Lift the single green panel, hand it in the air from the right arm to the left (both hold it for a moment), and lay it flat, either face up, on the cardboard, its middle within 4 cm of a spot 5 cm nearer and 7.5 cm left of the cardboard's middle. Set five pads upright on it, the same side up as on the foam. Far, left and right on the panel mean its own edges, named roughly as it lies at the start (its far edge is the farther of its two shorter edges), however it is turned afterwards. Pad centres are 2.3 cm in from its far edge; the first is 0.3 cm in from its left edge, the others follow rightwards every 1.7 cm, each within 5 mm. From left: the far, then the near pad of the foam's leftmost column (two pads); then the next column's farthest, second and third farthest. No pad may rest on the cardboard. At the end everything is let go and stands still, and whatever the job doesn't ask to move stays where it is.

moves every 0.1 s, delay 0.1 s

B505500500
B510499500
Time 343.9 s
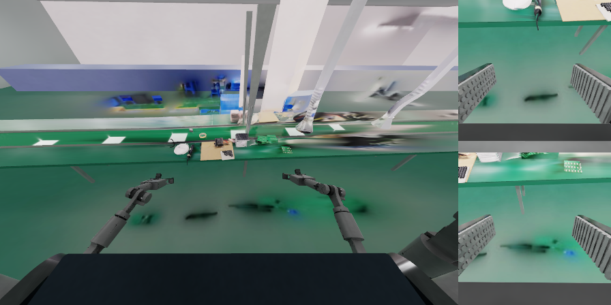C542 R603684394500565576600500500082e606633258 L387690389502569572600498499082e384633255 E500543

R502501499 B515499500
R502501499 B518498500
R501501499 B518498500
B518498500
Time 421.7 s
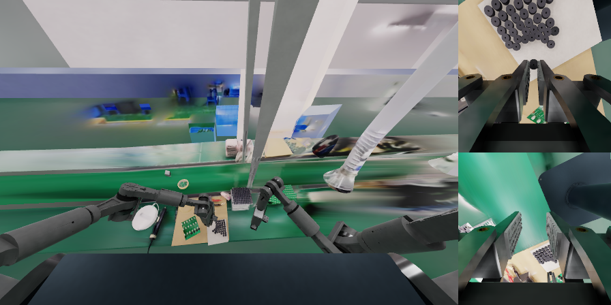C542 R536694315500600500461500408029e591629270 L471726326501600499464499407009e408608312 E500543

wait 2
L490503496500497500500e490503497
L464510487499489500500e464510489
L435516476499481500500e436515478
L419515469499478501500e422513468
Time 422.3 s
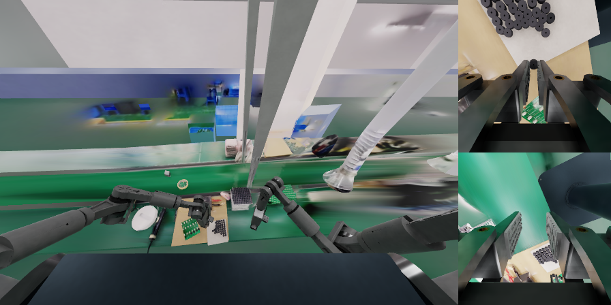C542 R536694315500600500461500408029e591629270 L462728323501600500475500403009e399610309 E500543

L424509469500480501500e428508465
L449504478500486501500e451502474
L478501489500494500500e480500488
L495500497
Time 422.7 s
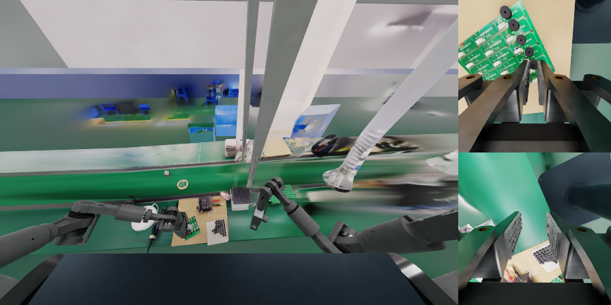C542 R536694315500600500461500408029e591629270 L436732312499600499499499400009e374613298 E500543

hold
hold
hold
L500504499e502501500
L499510497e504503498
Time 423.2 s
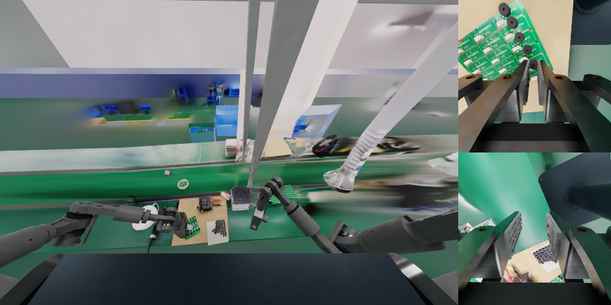C542 R536694315500600500461500408029e591629270 L436731312500600500500500400009e373613297 E500543

L498511497e504503497
L499506498e503502498
hold
hold
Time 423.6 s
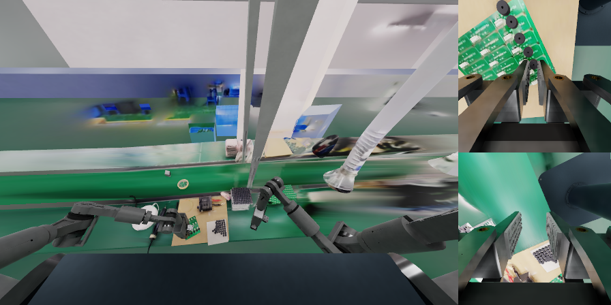C542 R536694315500600500461500408029e591629270 L436734313501600500500500400009e374614297 E500543

hold
hold
L500499500499500500540
L500499501499500500540
L500500501500500500532
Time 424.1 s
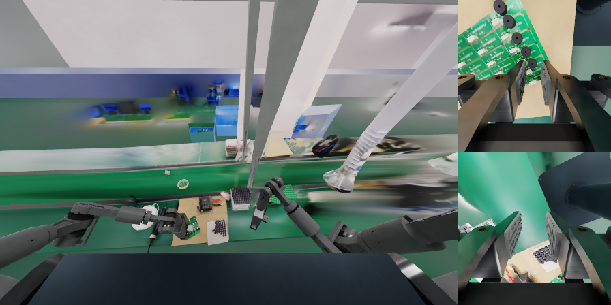C542 R536694315500600500461500408029e591629270 L436734312501600499500499400027e374614297 E500543

L500500500500500500512
hold
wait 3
L500491500
L500483500
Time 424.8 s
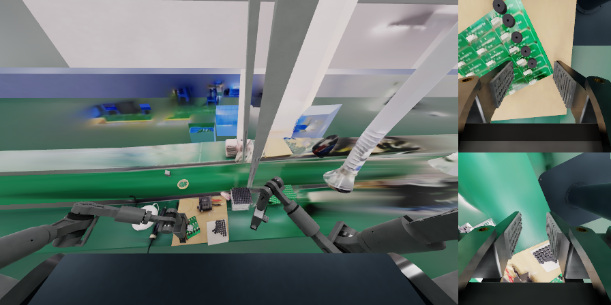C542 R536694315500600500461500408029e591629270 L436734312500600499500499400048e374613297 E500543

L499472500
L498462501
L498460502
L498461503
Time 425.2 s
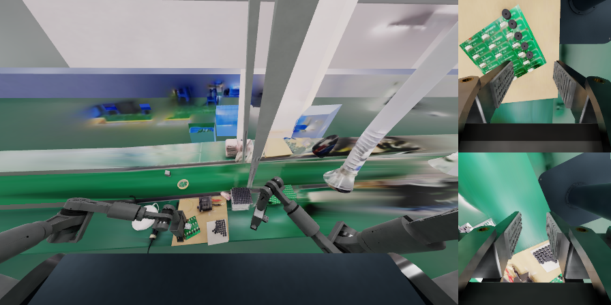C542 R536694315500600500461500408029e591629270 L435722311500600499499499400048e369610299 E500543

L498469502
L499478502
L500489501
L500497501
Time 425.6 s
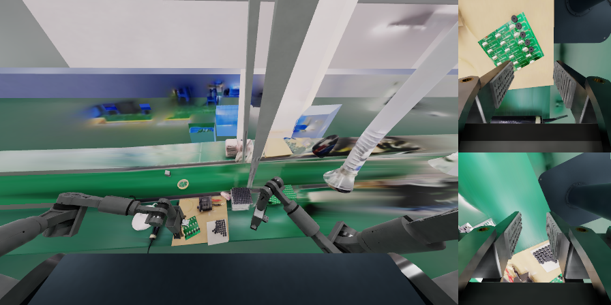C542 R536694315500600500461500408029e591629270 L434710311500600499499499400048e365606302 E500543

hold
hold
hold
hold
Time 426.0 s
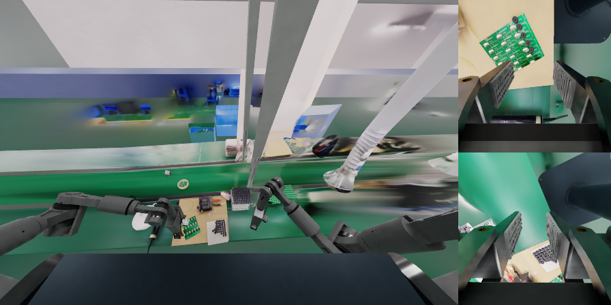C542 R536694315500600500461500408029e591629270 L435710311500600499499499400048e365606302 E500543

hold
hold
hold
hold
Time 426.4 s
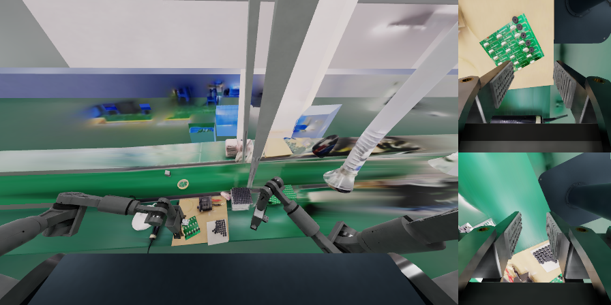C542 R536694315500600500461500408029e591629270 L435710311500600499499499400048e365606302 E500543

hold
hold
hold
hold
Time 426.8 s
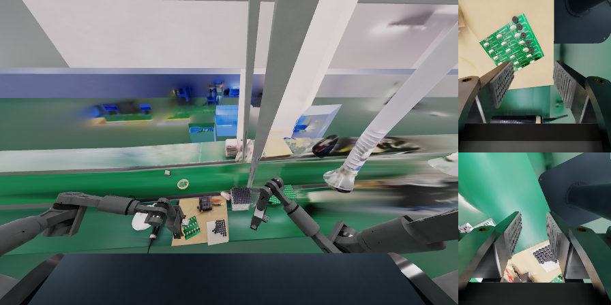C542 R536694315500600500461500408029e591629270 L434710311500600499499499400048e365606302 E500543

done
